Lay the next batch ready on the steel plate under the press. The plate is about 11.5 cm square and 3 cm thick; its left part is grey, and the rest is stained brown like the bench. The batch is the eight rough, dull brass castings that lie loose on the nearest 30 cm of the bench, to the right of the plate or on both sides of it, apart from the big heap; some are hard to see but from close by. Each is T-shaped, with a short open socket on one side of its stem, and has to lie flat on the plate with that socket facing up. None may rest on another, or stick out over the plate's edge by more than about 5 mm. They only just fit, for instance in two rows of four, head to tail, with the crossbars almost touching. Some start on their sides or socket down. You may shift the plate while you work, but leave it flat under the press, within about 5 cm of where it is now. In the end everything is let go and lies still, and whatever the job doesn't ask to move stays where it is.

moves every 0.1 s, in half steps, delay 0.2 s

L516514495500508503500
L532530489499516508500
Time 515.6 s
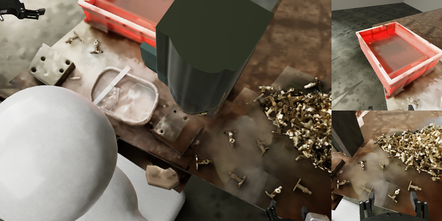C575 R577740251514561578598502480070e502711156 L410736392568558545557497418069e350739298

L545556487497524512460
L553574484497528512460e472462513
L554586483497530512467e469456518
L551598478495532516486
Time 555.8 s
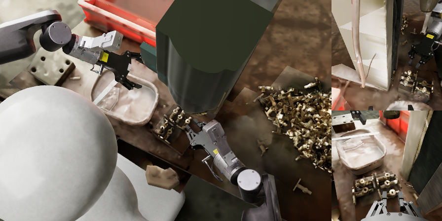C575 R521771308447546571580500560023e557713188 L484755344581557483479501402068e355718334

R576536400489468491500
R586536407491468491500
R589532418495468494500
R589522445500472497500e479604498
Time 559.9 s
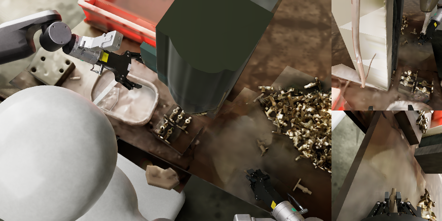C575 R566783276462555575489417556013e559687186 L484755344581557483479501402068e355718334

R475476479577442402490
R487494482565456410490
R502506489561470414490
R510512493558482420490
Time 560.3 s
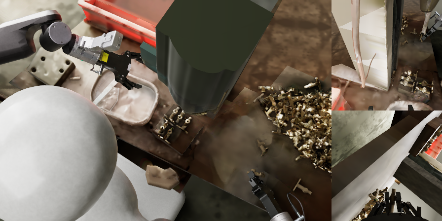C575 R564778275465539585431428505013e559686186 L484755344581557483479501402068e355718334

R511518495552492429490
R512524496547498439490
R508532497530500460490
R506536498518502477490
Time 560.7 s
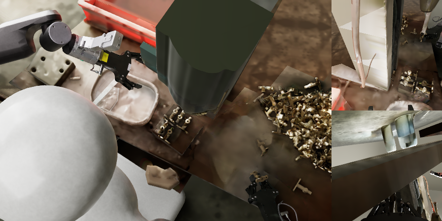C575 R567779273472521594405482476013e561694189 L484755344581557483479501402068e355718334

R503526500509502489490
R500518500
R503508500
hold
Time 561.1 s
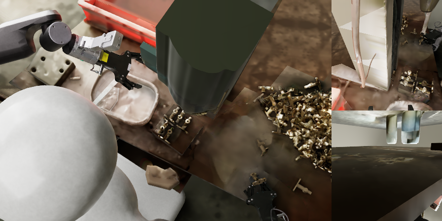C575 R567785273475513596403500475013e562703192 L484755344581557483479501402068e355718334

hold
hold
R503498500500502500540
R500498500500500500540
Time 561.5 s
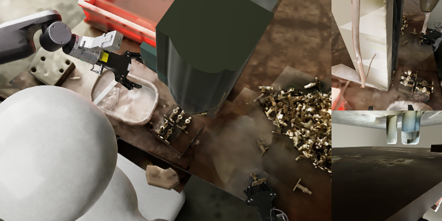C575 R568786273475513596403500475013e562704192 L484755344581557483479501402068e355718334

R499498498500500500535
R500500500500500500515
hold
hold
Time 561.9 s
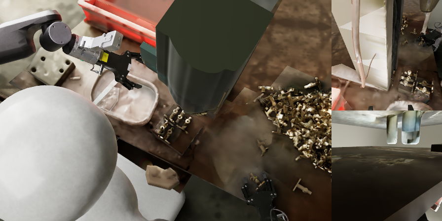C575 R568786273475513596403500475053e562704192 L484755344581557483479501402068e355718334

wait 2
R503494488
R505486476
R507474475489506515500
R506464481481514531500
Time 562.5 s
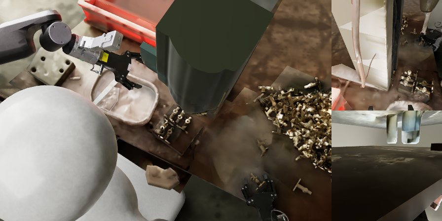C575 R568785272475513596403500475054e562702191 L484755344581557483479501402068e355718334

R502464486472522553470
R499470491463528572470
R495472496468532578481
R498472501471536576500
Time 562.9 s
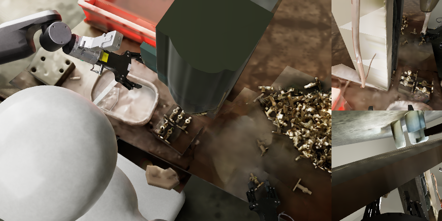C575 R569780268483526595409458496029e560688187 L484755344581557483479501402068e355718334

R497480502475538578500e491440504
R500480503478540575500e493446510
R489492495481540579500
R493492498483544579500
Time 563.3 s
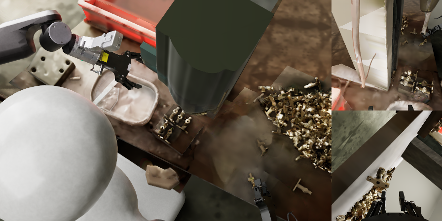C575 R569776268492537592452417529026e557676186 L484755344581557483479501402068e355718334

R496492501487546577500
R495490504490548574500
R495494504496550572500
R494494502498554571500
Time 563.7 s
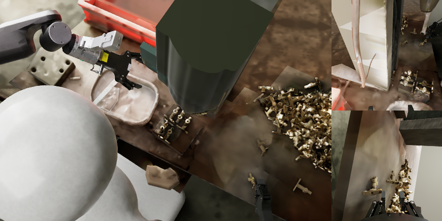C575 R568775268500544590511411544026e555670187 L484755344581557483479501402068e355718334

R493500500501558569500
R491500501505560568500e503488515
R490506500508562566500e508498514
R489508498510564562500
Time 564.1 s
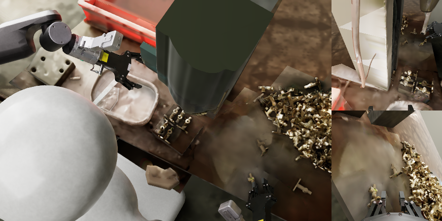C575 R569774268514547587570433524026e555667187 L484755344581557483479501402068e355718334

R488510501519568556500
R488510504521572552500
R489514505525568544500
R489512508526562536500
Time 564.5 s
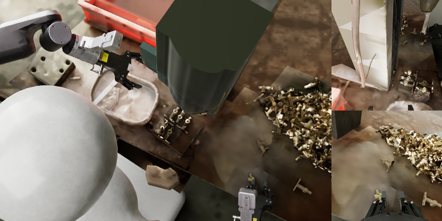C575 R569776267541549577591475467026e557672188 L484755344581557483479501402068e355718334

R490522507521544525500
R491524511516528515500
R498518507508514507500
R499506506
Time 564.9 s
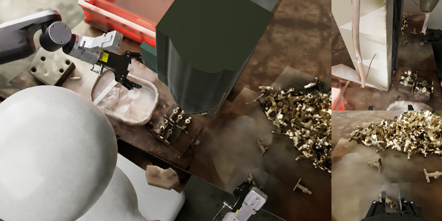C575 R568779268558547567576498435026e559683187 L484755344581557483479501402068e355718334

hold
hold
hold
R496490498498486504500
R489480495494472509500
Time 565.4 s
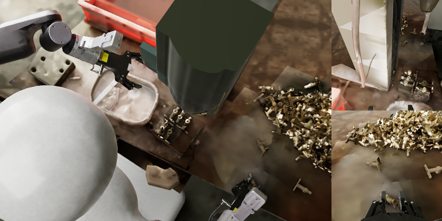C575 R568780269558547566575500434026e560685188 L484755344581557483479501402068e355718334

R497476492490454507493
R496482495488438507493
R508486494483434490500
R507488500484432475500
